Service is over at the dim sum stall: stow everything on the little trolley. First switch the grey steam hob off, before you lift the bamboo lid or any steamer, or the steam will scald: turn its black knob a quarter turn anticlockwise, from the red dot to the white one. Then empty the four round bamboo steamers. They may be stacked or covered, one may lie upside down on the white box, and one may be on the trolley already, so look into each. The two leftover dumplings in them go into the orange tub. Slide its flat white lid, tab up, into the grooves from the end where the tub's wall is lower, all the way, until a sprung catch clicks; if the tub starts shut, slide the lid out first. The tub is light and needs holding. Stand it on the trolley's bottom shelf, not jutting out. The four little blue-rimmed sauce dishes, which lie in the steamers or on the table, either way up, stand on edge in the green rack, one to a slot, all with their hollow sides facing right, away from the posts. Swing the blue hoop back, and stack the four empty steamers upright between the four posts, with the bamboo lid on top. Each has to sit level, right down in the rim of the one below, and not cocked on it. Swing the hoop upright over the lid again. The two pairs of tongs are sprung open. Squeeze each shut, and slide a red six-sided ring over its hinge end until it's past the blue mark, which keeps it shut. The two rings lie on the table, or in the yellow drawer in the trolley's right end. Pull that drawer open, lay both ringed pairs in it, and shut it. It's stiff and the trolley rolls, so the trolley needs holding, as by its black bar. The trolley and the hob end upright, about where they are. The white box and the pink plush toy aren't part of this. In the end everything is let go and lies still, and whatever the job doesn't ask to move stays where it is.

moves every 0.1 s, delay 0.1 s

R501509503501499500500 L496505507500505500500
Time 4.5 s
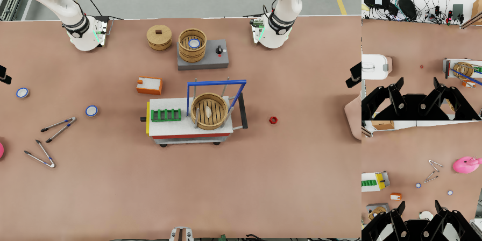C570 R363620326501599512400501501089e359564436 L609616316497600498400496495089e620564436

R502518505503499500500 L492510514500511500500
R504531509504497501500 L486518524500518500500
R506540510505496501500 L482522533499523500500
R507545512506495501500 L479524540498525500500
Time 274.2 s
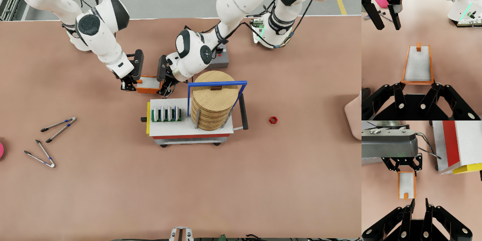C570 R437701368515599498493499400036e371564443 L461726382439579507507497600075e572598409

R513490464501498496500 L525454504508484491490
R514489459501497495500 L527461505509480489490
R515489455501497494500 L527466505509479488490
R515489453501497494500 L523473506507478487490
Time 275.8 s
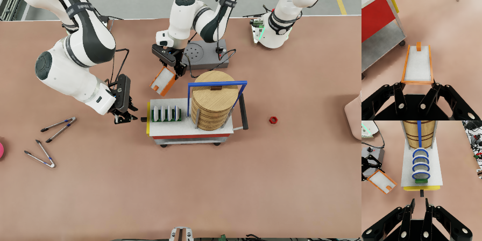C570 R446683326542591500502499400036e378571426 L479712389480595475423501564075e567581457

R508504495 L502498488485476499490
R507503496 L502498484484476501490
R507503496 L501496480484476502490
R506503496 L499495475483476505490
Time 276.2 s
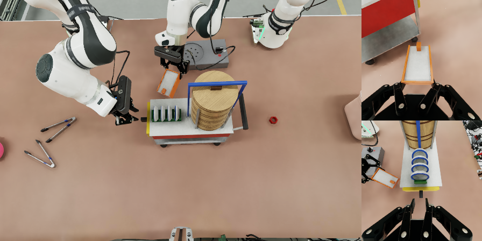C570 R447683325542591501503500400036e379572425 L483715388491592462409508541075e563587471

R504503496 L498495472483477506490
R502503497 L493492477486484505490
L491491479488487506490
L490489481489488507490
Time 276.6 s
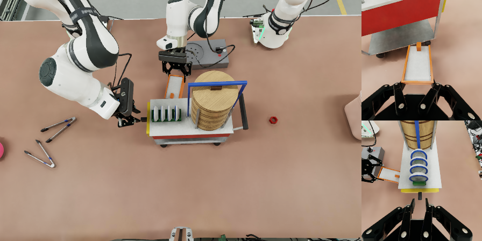C570 R449684324542591502504500400036e380573424 L487719383498587450402509520075e558595480

R498498501 L490488483490488507490
R499498502 L490487484491490506490
R499498502 L488486489492493505490
R499498502 L488485490492494505490
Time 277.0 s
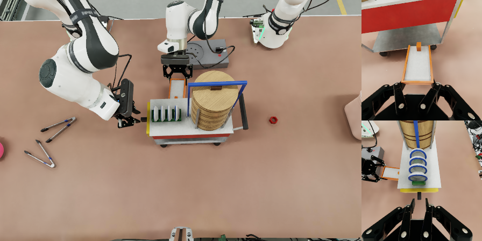C570 R449684324542591502503500400036e380573423 L488720379501584445400506508075e555601483

R499498502 L488485490492493505490
R499498502 L489486489492493505490
R499498502 L489486489492493505490
R499498502 L488485492493495504490
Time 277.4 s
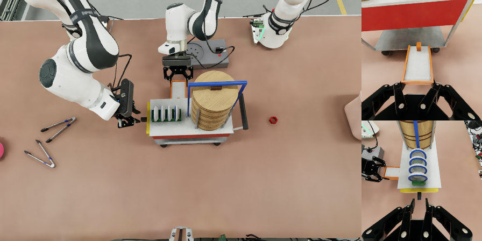C570 R449684324542591502503501400036e380573423 L489721377502582443400503501075e554604485

R499498502 L487484494493497503490
R499498502 L486483496494499503490
R499498502 L485482497495500503490
R499499502 L486482498495500503490
